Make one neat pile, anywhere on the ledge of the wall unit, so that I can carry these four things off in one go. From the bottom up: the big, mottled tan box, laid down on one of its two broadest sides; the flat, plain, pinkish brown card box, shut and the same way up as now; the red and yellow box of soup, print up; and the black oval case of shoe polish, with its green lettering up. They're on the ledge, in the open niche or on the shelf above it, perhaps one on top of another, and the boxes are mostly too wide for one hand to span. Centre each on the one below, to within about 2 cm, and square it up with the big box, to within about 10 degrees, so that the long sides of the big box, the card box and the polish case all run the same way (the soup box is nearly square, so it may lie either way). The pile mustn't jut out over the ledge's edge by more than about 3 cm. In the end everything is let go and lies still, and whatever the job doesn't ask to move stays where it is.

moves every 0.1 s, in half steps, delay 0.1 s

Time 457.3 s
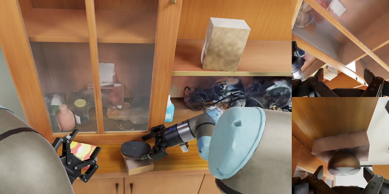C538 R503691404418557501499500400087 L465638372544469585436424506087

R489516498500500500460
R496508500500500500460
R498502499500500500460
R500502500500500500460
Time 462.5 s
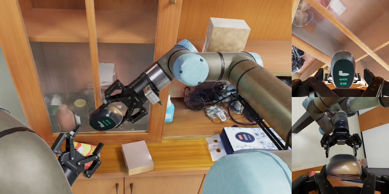C538 R476631382426560470436424506070 L467637375544469585436424506087

L519486538
L519486538
L517486537
L517486534
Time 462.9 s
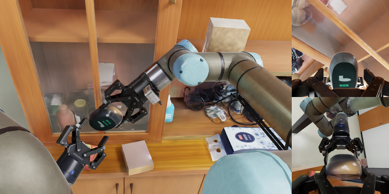C538 R476631382426560470436424506070 L470635382544469585436424506087

L514488530
L515488528
L508494517500500500460
L503498507500500500460
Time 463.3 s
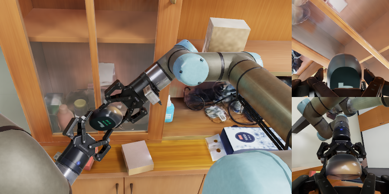C538 R476631382426560470436424506070 L473633387544469585436424506087

L498500499500500500460
L500502500500500500460
L500502500500500500460
L500502500500500500460
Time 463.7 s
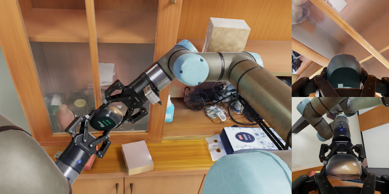C538 R476631382426560470436424506070 L473632387544469585436424505070

hold
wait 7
R499500502500500500517
R500500500500500500517
R500500500500500500517
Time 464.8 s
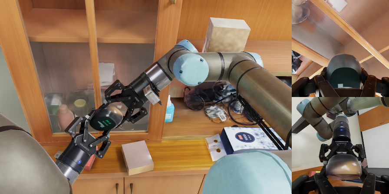C538 R476631382426560470436424506072 L473632387544469585436424505070

R500500500500500500514
hold
hold
hold
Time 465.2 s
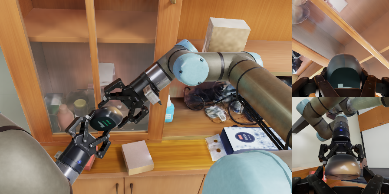C538 R476631382426560470436423506087 L473633387544469585436424505070

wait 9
R515490507
R528478512
R556462523506502499500 L496506502496498500490
R572456528511502497500 L493512503489496498490
R595458533529508495490 L481532507474490493490
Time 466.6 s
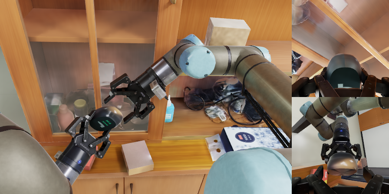C538 R482627384426561471436424505087 L473633388543471585436424506070

R601466535543512491490 L475550510459484491490
R608472534553516491482 L469562511451480488490
R608474534553516491491 L470560510450480490490
R608472534553516491484 L470560510451480488490
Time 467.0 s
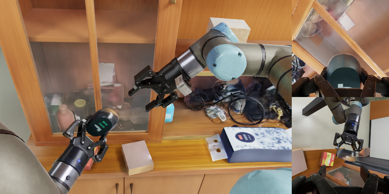C538 R500620391428569494432428490073 L468642390533491594430431518070

R608474534551516490492 L469560509451480488490
R608472534551516490484 L469562509451480488490
R609472533552516492491 L469560509450480490490
R608472534553516491483 L469560509450478490490
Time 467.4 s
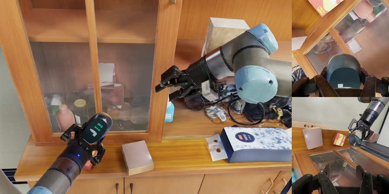C538 R520615397433570525425438474057 L463654392521520596423443529070

R608470534553516491491 L466560509451478488490
R608472534551516490484 L466560509451478488490
R609470533552516492491 L468560510451480488490
R608472534552516492484 L469558509451480488490
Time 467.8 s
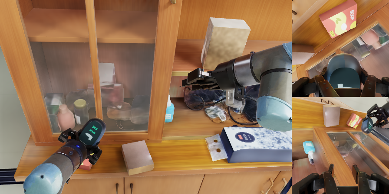C538 R540610404441561554419454464041 L457665393511549587415459534070

R609470533553516491491 L469560509451480488490
R608470532551516490484 L469560509451480488490
R608470532551516490491 L470560510451480488490
R603474531547516492485 L470558510452480489490
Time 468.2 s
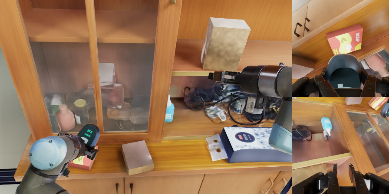C538 R560604410451541577413472460024 L452676395506573568409476533070

R600476532547514492492 L470556510454480490490
R595478529545514493486 L470556510456482491490
R592478527542514493493 L473554509459482491490
R584480524539512494488 L476552509460484492490
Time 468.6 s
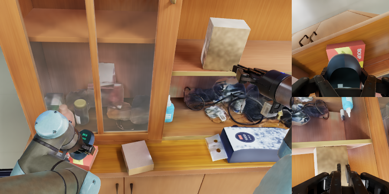C538 R578599416461518590408489462010 L446686397504589545404491526070

R580480524536510494494 L476550509463484491490
R553488517524506496493 L482548506475490494490
R530494509513504498500 L491548504488494497490
R508498503 L498538499
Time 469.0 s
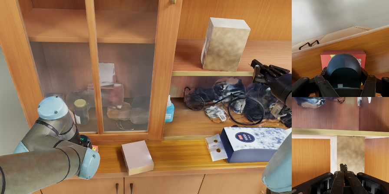C538 R591595419467501594406499467000 L443695398505596527402500519070

R504500500 L498530499
L498516499498500499517
L498510499498500499517
L498504499500500500517
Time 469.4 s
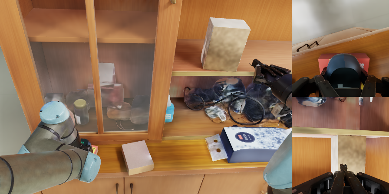C538 R591595420467500594406500467000 L443699398505596526402501519072

L498502499499500502513
hold
hold
hold
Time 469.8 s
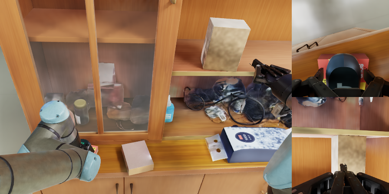C538 R591595420467500594406500467000 L442700398505597525402500519087

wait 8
L499482497
L499462494
L503436492503500499500
L508426495
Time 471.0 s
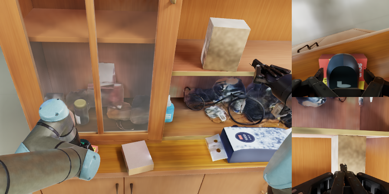C538 R591595420467500594406500467000 L442696397505597525402500519087

R501500503 L541418507515502495493
R500500504 L571416518524504491493
R501500506 L596414527532504490486
R500502507500502500500 L598414528532504490493
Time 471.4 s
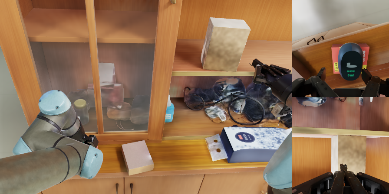C538 R591595420467500594406500467000 L451682399508594534402501520080

R500502507 L599414526532504490486
R500502507 L599414526532504490493
R501500506 L597414525532504490486
R501500506 L599414526534504491493
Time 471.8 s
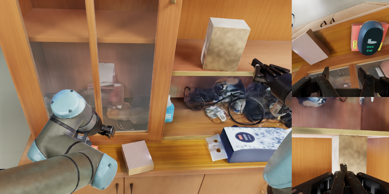C538 R591595421468500595405500468000 L469667403515584552403503523066

R500500507 L599412526534506491486
R500502507500502500500 L602412526532506490493
R500502507 L599412526532506490486
R501502506 L600414525532504490493
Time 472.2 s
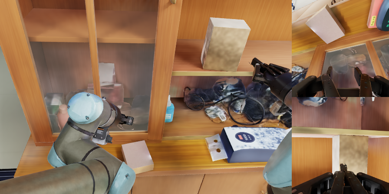C538 R592595422469500595405500469000 L487652408522571567404503527051

R501502506 L599416526532504490486
R500500507 L599416526532504490493
R500502507 L598416528532504490486
R500502507500502500500 L599414526532504490493
